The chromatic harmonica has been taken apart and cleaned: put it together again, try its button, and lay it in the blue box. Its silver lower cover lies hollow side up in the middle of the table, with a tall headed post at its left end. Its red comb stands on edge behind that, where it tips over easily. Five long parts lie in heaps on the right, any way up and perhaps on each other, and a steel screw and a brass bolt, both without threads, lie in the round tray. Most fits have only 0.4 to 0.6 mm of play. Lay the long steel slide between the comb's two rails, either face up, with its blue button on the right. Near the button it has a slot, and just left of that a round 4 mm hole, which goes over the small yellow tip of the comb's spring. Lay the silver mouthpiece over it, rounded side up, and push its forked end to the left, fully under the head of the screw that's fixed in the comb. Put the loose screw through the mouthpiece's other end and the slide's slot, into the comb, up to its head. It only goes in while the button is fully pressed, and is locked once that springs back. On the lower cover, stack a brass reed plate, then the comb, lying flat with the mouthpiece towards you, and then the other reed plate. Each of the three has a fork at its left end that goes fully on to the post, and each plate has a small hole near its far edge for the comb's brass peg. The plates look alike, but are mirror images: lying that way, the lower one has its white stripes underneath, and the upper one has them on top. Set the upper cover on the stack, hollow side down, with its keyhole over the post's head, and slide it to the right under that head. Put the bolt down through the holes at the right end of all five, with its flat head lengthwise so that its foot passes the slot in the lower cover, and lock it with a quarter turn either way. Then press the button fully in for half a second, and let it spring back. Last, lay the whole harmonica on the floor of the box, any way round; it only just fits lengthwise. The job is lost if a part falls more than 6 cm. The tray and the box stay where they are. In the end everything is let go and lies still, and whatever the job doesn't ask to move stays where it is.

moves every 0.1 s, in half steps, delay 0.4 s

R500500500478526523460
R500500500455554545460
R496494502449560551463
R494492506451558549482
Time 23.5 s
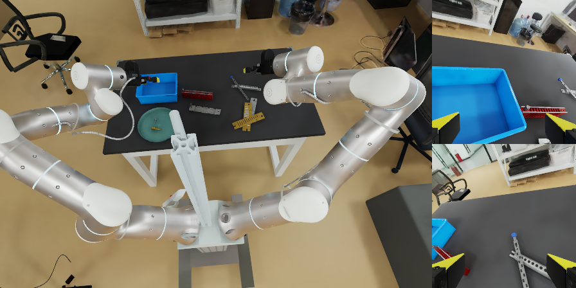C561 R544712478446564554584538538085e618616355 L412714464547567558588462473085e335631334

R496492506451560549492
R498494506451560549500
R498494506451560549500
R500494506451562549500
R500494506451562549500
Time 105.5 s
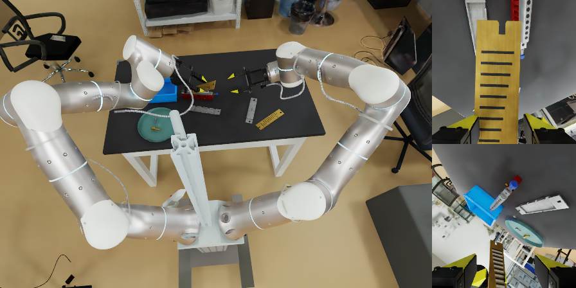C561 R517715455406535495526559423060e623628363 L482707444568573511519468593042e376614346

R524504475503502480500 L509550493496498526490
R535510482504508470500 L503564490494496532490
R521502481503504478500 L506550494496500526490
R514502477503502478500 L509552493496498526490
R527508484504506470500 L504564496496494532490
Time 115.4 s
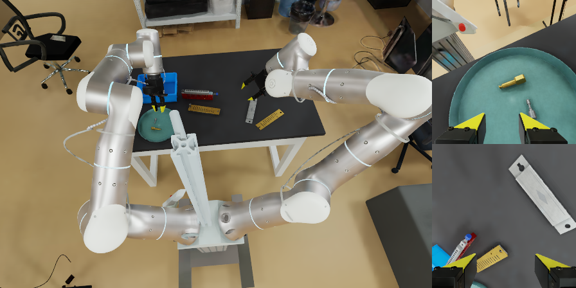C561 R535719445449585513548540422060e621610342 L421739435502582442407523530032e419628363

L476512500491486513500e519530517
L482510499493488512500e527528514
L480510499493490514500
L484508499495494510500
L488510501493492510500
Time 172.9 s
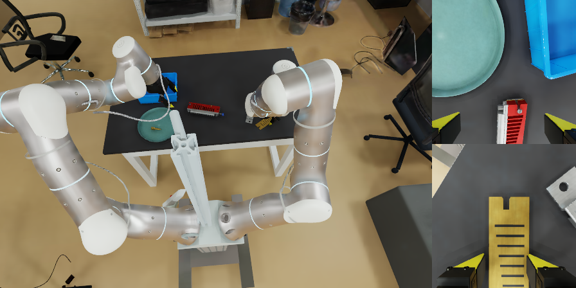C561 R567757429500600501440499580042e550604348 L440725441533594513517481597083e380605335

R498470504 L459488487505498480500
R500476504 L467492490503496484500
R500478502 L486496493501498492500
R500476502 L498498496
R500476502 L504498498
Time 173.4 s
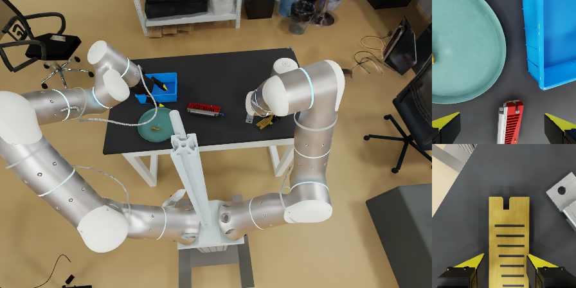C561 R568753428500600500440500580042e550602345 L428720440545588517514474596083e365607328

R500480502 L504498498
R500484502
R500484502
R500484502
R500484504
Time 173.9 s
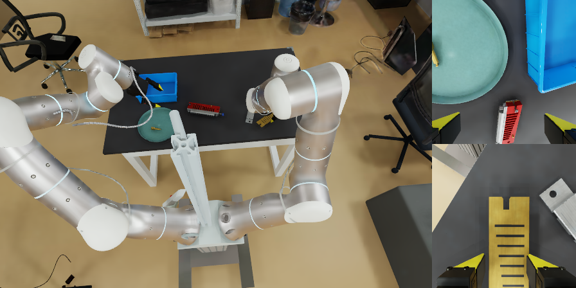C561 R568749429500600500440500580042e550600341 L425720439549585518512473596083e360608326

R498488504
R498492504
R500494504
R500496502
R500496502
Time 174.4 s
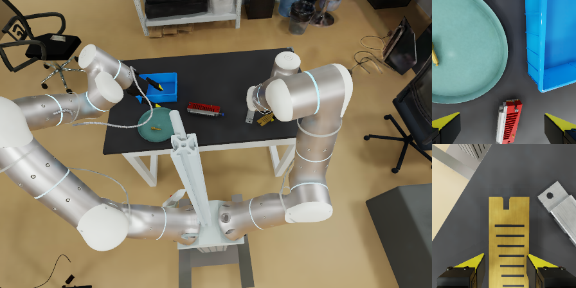C561 R568746428500600500440500580042e551599339 L425719439549585518512473595083e360608326

R498496502
hold
hold
hold
hold
R492498501497506514490 L506498500507508486479
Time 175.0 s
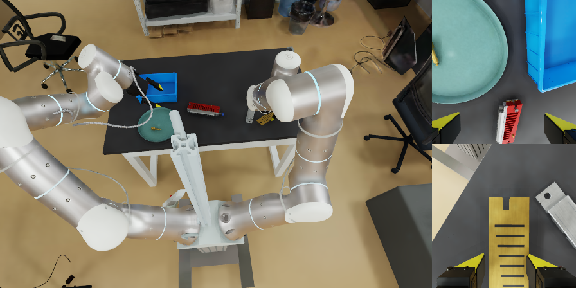C561 R568745429500600500440500580042e552599338 L425719439549585518512473595083e359608326

R486494503494512528490 L510496501514514475479
R471484510492516536490 L514502495514512471487
R459478515492518536490 L520502493514512471500
R442468522492516534490 L537498492514512471500
R432464524490514533490e588502510 L541496493514512471500
R453472521494508524490e564502508 L531500492507508480500
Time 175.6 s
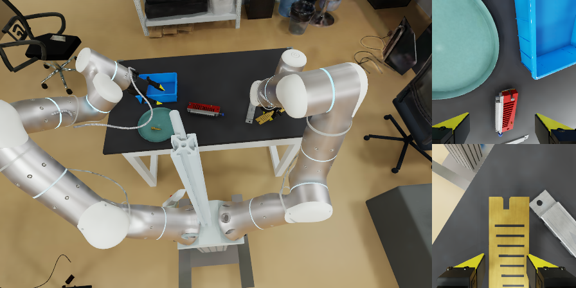C561 R565744428488599497445496583042e560597339 L427718439559578520517463592064e355610326

R453474519497506522490 L528500494507504482500
R441472514493508522490 L534494498513506481500
R439468518493508522490 L541496493509508481500
R438466522493506522490e541510513 L543496493509508481500
R437466520491508521490e541512517 L542494497511506481500
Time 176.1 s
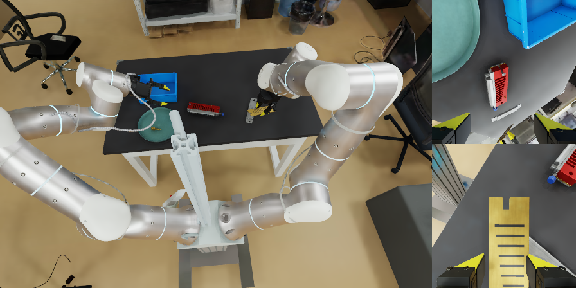C561 R553738432463593493458490590042e579597342 L436716439576561522517448584062e346617328

R432464522492508524490 L546496495511506481500
R430462522492506524490 L551494493511506481500
R431464520491506521490 L550494495511506481500
R432462522491508521490 L550492495513508481500
R457478515495504514490 L532496496507504488500
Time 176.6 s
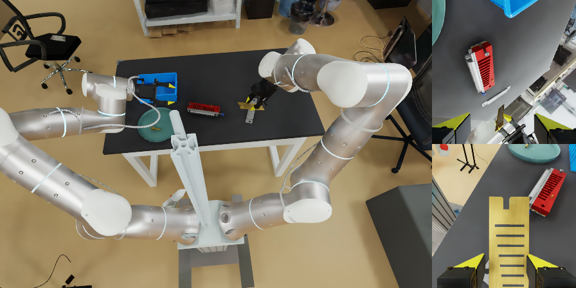C561 R538730435446583489467491594042e587599344 L445713439586545524513435575062e342622331

R457478513493502514490 L530498498507502488500
R443474514489506517490 L538494498513504483500
R435468520489506519490e512518527 L548494497511506481500
R433466520489506521490e514522529 L548494497511504479500
R431464518486506525490 L548494499515504479500e490542535
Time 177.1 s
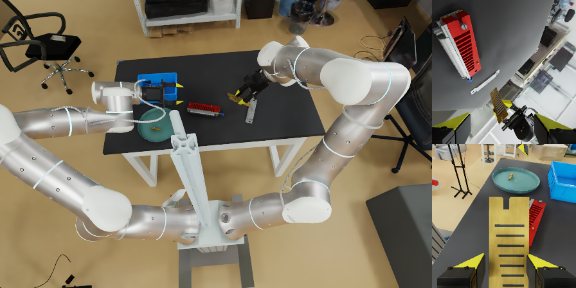C561 R525723439433573487473493596042e590601348 L455711438592530524507426567062e341627336

R441470516489504521468 L540496501513504481500e490542533
R443474518486504523487 L542494501514504477500
R441474516484506525500 L538498504516502477500
R500500500500500500500 L500500500500500500500
R500500500500500500500 L500500500500500500500
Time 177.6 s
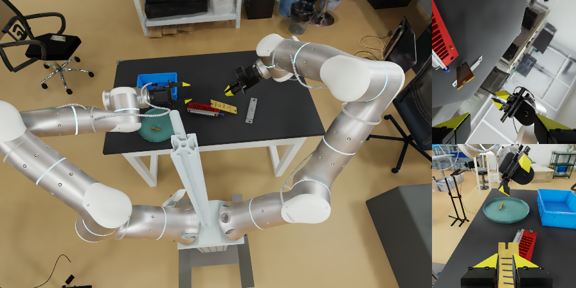C561 R508713443419556484480500598006e592605354 L466708437597510523496416554062e339633342

R486488499498502506500 L500490504508500497500
R490500499 L504502500
R498506498 L498506504
R496504498 L498504504
R496504498 L498504504
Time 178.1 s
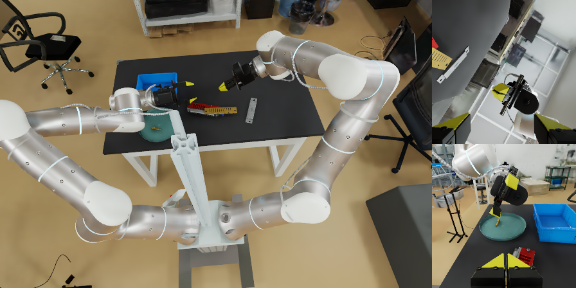C561 R502709445413547483482504598000e592607357 L471705437598499521489412547062e339638346

R500512496501500486540 L496504504
R504518498504502470540 L498502504
R503524492506500464540
R501530488506498464531
R511546489504500464519
R515552489504502462508
R517558487504502462500
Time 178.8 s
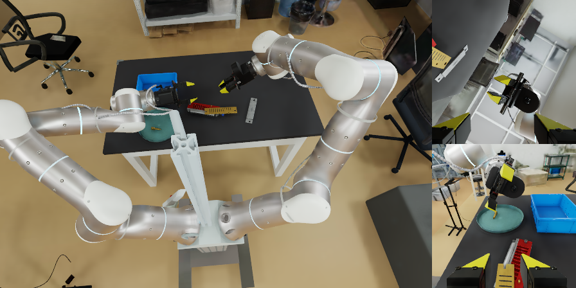C561 R503711446419557485485505599036e588606355 L471706437598499521489412547062e338639347

R517560487506500462500e427494485
R521564487506500462500e425498487
R519562485504500464500
R511542487502500476500
R511534491503500478500
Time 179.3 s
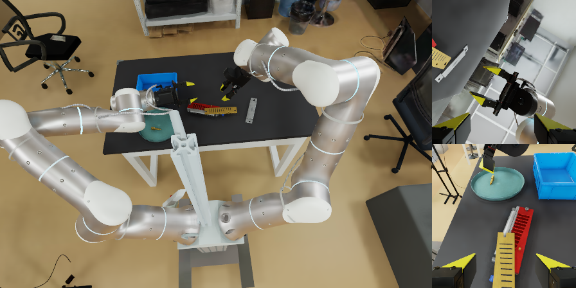C561 R506721445441580490488504599061e572602350 L471706437598499521489412547062e339639347

R516532497504502476500
R512536493504500476500
R508524495503500486500
R510520495503500486500
R512518499503502484500
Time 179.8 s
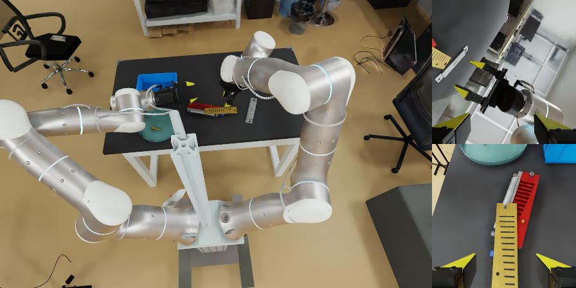C561 R509732444462592494491502600061e556602347 L471706437598499521489412547062e339639347

R506518496503500484500
R506514496503500484500
R508514497501502486500
R508514497504502476500e449514483
R510514499506502466500
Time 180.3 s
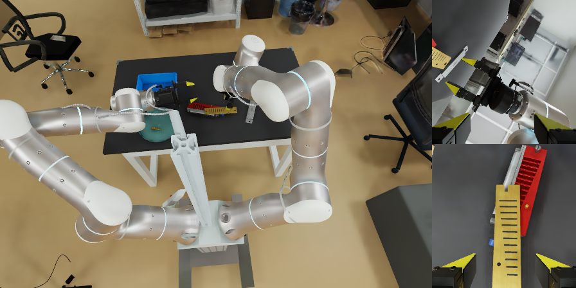C561 R511737443475597497491501600061e545604344 L471706437598499521489412547062e339639347

R500510496505498478500
R500506496503498492500
R504502498
R504502498
hold
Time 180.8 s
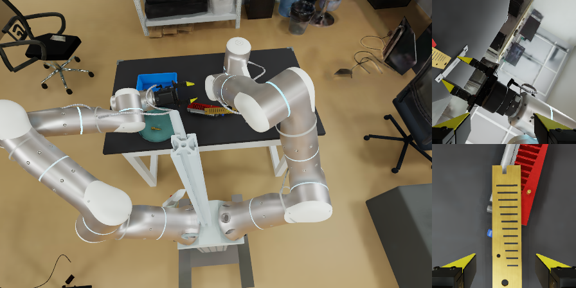C561 R512740443493600501493499600061e534607340 L471706437598499521489412547062e339639347

hold
R504518500
R504532500
R506544496
R506546494
R502540496
R500534496
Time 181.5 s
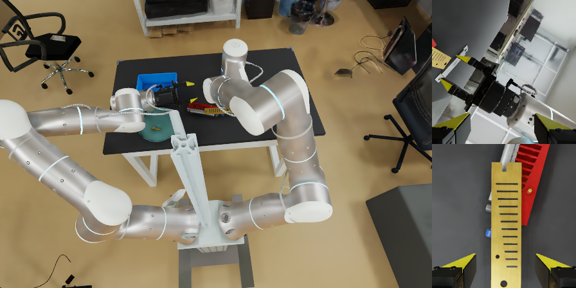C561 R512742444494600502493497600061e530608340 L471706437598499521489412547062e339639347

R500524496
R498516498
R498510498498500500460
R498506498498500500460
R498502500498500500460
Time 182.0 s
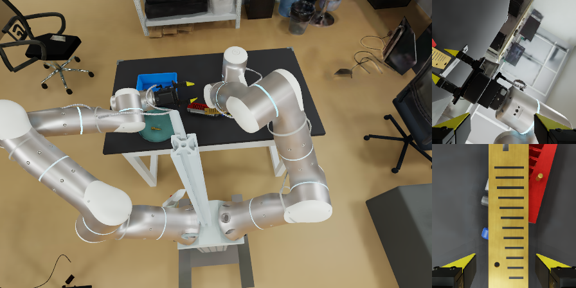C561 R513750443494600502493498600061e528612344 L471706437598499521489412547062e339639347

R498500500500500500460
R498500500500500500460
R498500500500500500460
R500498500
R500494498
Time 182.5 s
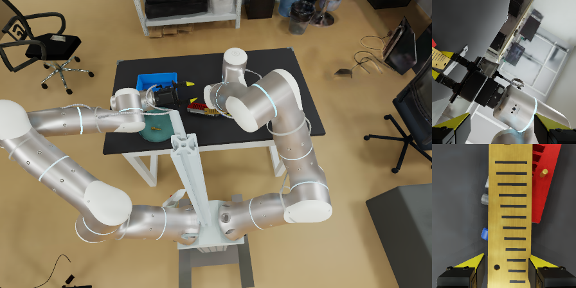C561 R513752443495600501493499600042e528612344 L471706437598499521489412547062e339639347

R500486500
R500478500
R502468504e521484491
R502464504e523482491
R500476502
R500490502
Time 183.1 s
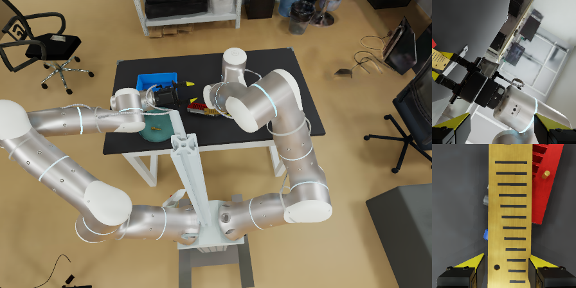C561 R513751443495600500493499600042e528612344 L471706437598499521489412547062e339639347

R502496502
R502496502
R502496502
R502496502
hold
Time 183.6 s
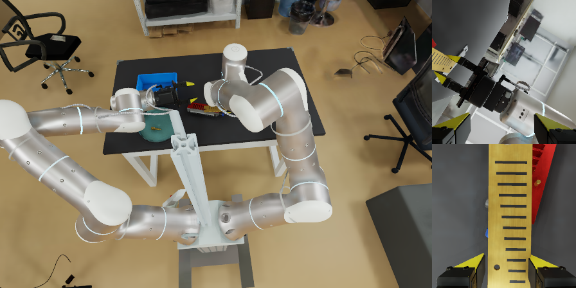C561 R513746443495600501493499600042e532609343 L471706437598499521489412547062e339639347

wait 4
R498498500497506514490
R496498498496512530490
R496490500494516538490
R494486496492516538490
R486474501492516538490 L500500502486502501500
R482470501492516538490 L502500504472504502500
R480462501490514537490 L505500514470506504500
R480456503490514537490e607494521 L507500520470506504500
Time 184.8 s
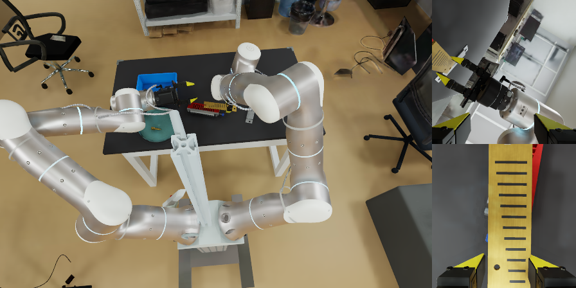C561 R512744443476597499502501600042e543606347 L471706437598499521489412547062e339639347

R478450507490514537490e605500519 L506500526470504504500
R478450505488514537490 L508500527470504504500
R476448504488512537490 L512500527470504506500
R476444506488512537490 L512502525470502506500
R476442506488510537490 L513500519470502506500
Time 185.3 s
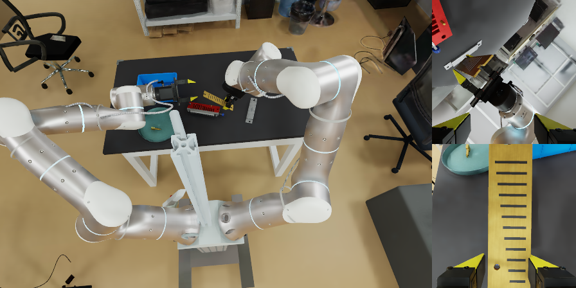C561 R508736442447585496513512598042e566603352 L472705440598506517492428569062e341638348

R478442507488510537490 L513502513470504506500
R480444507486510537490 L527504512484502505500
R480444507484510535490 L543508511
R481446509484508535490 L538504498
R481448509484506535490e557528518 L522498493
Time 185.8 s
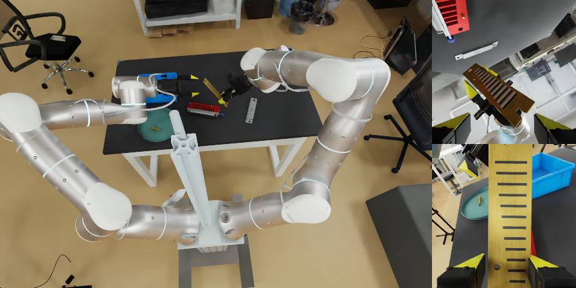C561 R502724442423563493516529594042e586605355 L475705445598514511497453588062e346637352

R485452509484506535490e553530519 L506498498
R486458507486506533490
R492472505491504521490
R494478506491502519490
R490476503488502523490
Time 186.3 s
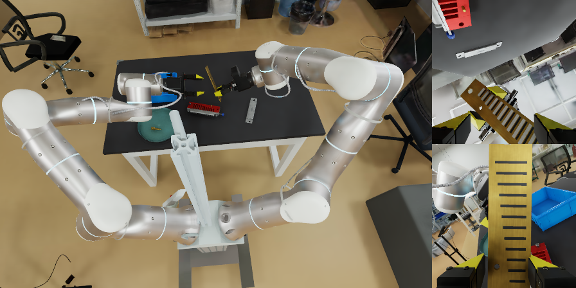C561 R497711442407535491510548587042e599610358 L480706446598516510498457590062e350637355

R494482506489502521490
R498492506493502512490
R496492504495502512490
R492488499493500516490
R494492502491500517490
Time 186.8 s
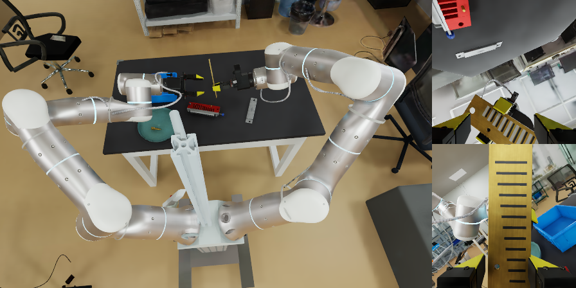C561 R494704442401514491501558581042e605615362 L480706446598516510498457590062e350637356

R496494504491500517490
R496494504486500523490
R496494504482498531490
R500506504453496517490
R502514506424490499490
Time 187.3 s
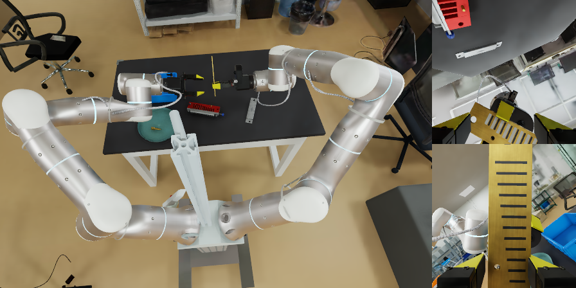C561 R493701442400500491493563577042e607619365 L480706446598516510498456590062e350637356

R498500504418486493490
R496498504420486493490
R496500502420488493490e502504504
R496502502420488493490e504506504
R496500500420488495490
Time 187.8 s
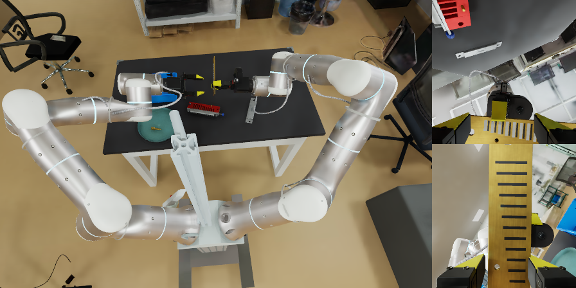C561 R493700443402484491482589541042e608624370 L480706446598516510498456590062e350637356

R498498502422486495490
R498502500420486493490
R498504504420488491490
R496500502420488493490
R496502500418486493490
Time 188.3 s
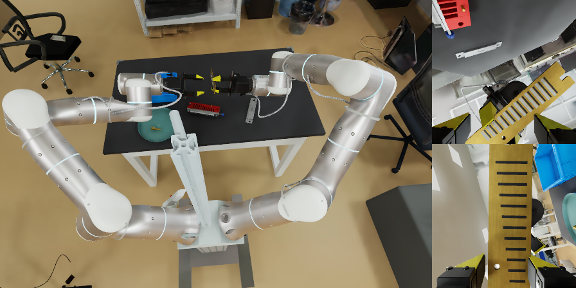C561 R493699443402484492488593464042e608624370 L480706446598516510498456590062e350637356

R496504498454492497490
R496504500492498499490e504506504
R496502500
hold
hold
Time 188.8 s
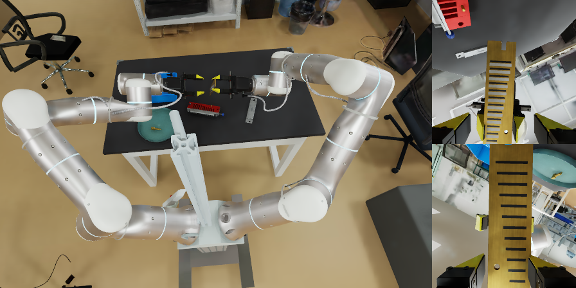C561 R493699443402484492500545411042e606624371 L480706446598516510498456590062e350637356

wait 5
L516502501498500500500
L534506502
L532502498
L532502494
L526504500498500500500
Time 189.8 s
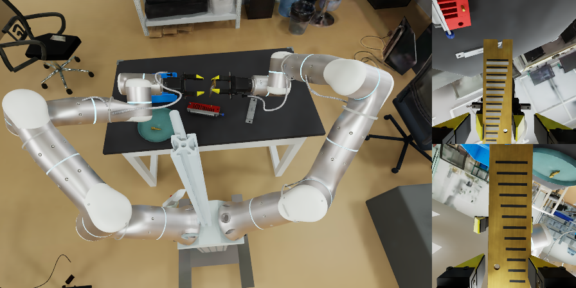C561 R493700443402484491501544410042e606625371 L481706447598516510498457590062e351637356

L528504498
L522500497
L518500499
L514502501
L514502501
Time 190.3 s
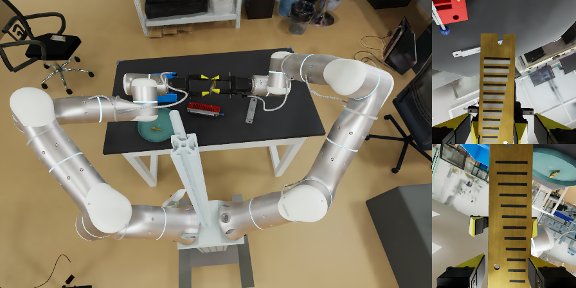C561 R493700443402484491501544410042e606625371 L487707447598516510498458591062e354639359

L514502499
L510500499
L508500499
L508502501
L506502500500500500460
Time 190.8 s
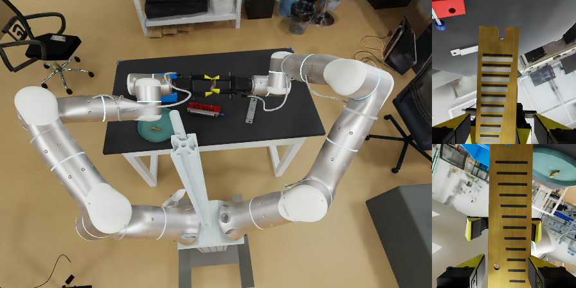C561 R493700443402484491501544410042e606625371 L491708447598516510498458591062e356640361

L504500500500500500460
L502500500500500500460
L502500500500500500460
L500498500500500500460
L500498500500500500460
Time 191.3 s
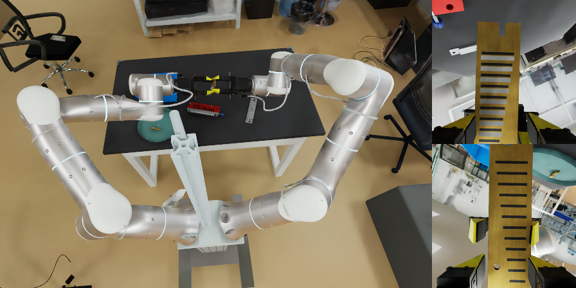C561 R493700443402484491501544410042e606625371 L493708447598516510498458591045e357640362

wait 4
R500500500500500500520
R500500498500500500520
R500500498500500500517
hold
hold
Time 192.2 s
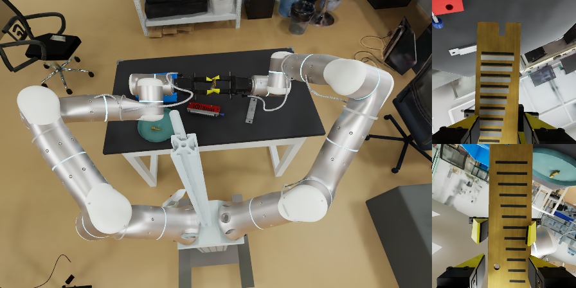C561 R493700443402484491501544410043e606625371 L493708447598516510498458591042e357640362

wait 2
R524504504
R548508505
R569512511 L484496499497500510490
R579516513 L470490498495500520490
R563516512505504488500 L470490502496500530490
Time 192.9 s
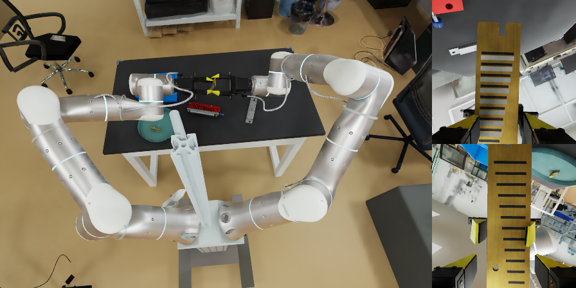C561 R493700443402484491501544410060e607625371 L493708447598516510498458591042e357640362

R547516511511504479500 L478496507498498536490
R532506504518502473500 L485504509498498538490
R524506502518500469500 L491510507498500538490
R526512500518500469500 L493520512497500540490
R528516502518498469500 L495528512497498540490
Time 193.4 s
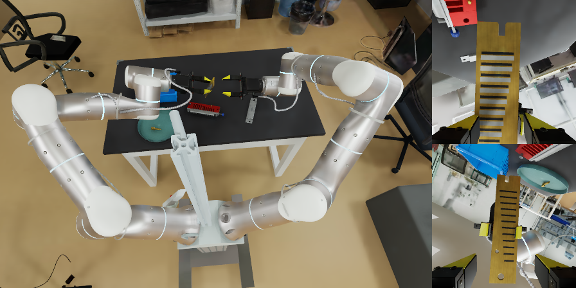C561 R506703444401488491502545411060e612625369 L489707446596528508503463593042e358634358

R532524500518496467500 L497534514499500540490
R534526502518496467500 L499538512497500540490
R534528500518496467500 L501544516497498542490
R534534500516496467500 L503546516497498542490
R534536498516494467500 L505548516497500540490
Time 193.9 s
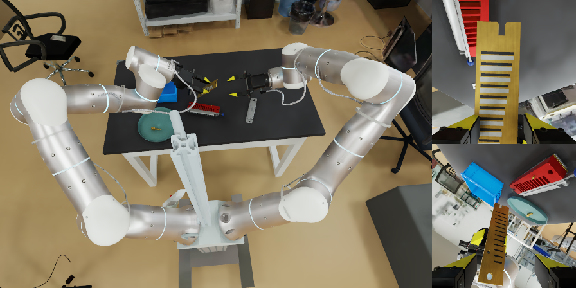C561 R514709445402520491518557420060e612617360 L487712447580560507513472595042e374621353

R534540498516492467500e489486487 L503550516499500540490
R536542498514492467500e485488491 L503552518499500542490
R534542496514492469500 L505552514497500542490
R532542498514490467500 L505552516499498542490e602516503
R532546496512488465500 L505552516499500540490e600522503
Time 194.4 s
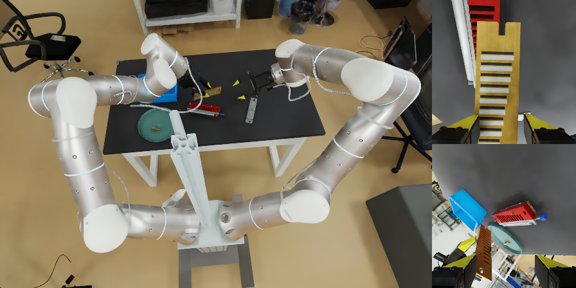C561 R524718446413549493540560431060e608611355 L486722449556583504519483597042e396615352

R532546496512488465500 L505550512499500540490
R534546496510488465500 L501548514499498542490
R534546496510488465500 L505542510500502530490
R532544498510488465500 L505538512503502518490
R528542496508488464500 L498538506501500510490
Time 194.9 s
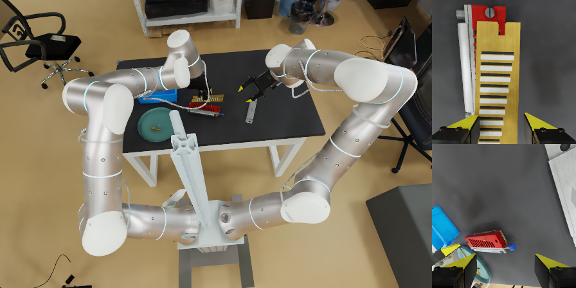C561 R533728447432573495562554443060e601608353 L487735451525597500520495598042e419618352

R526538496506488468500 L496536502
R518526495503492478500 L498526502
R518520497503492478500 L496514504
R518520501506492476500 L496508502
R512518499503492478500 L496504502
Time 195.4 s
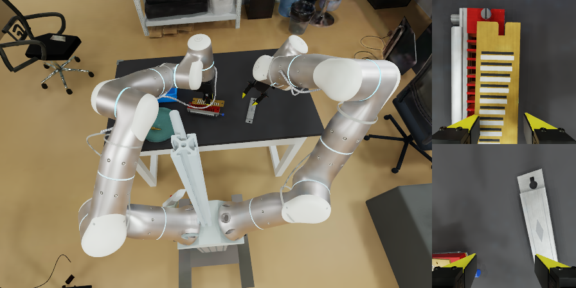C561 R541737448457590497581538456060e587604353 L487744452507600499520499598042e433623353

R510514497501494486500e472500500 L496502502
R512512499501494486500 L496502502
R512512499503494482500 L496502502
R510512499503492480500 L496502502
R508510499503492482500 L498502502
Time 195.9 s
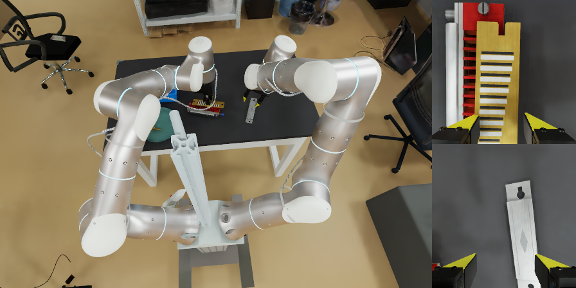C561 R544741448473596499589525463060e575603353 L487746452507600499520499598042e434624354

R510510501504492476500
R510510499502488466500
R504506496502490476500
R502502498501496492500
R508502501
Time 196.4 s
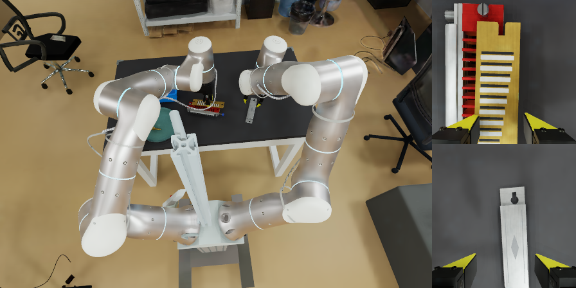C561 R546743448488599500595512470060e566603352 L487747452507600500520499598042e434624354

R506502500
R504502500
R504500500
hold
hold
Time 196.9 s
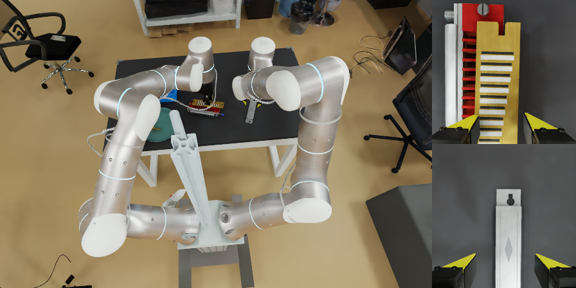C561 R546744447500600501597500475060e556604351 L487747452506600499520499598042e434625354

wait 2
L497500488
L493498478502500498490
L493500478
L499500482
L501502486
L499502484
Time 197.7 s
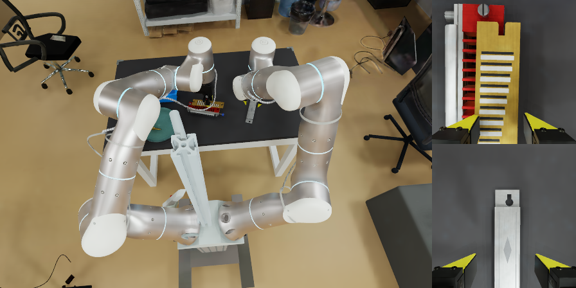C561 R547744447500600501597500474060e556604351 L486747452507600500520498598042e434624354

L493502488
L490500495
L490498499
L486498501
L484500501500502500490
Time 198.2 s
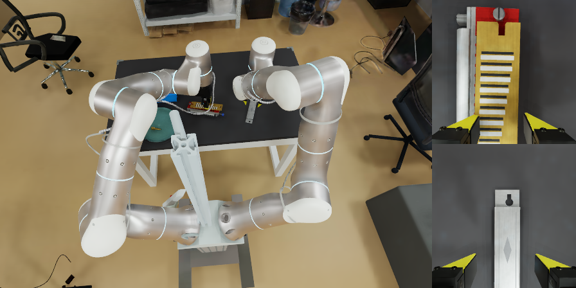C561 R547744447500600501597500474060e556604351 L485748449507600501520498598042e432622352

L484500501
L490500501
L492500501
L490500499
L492502499
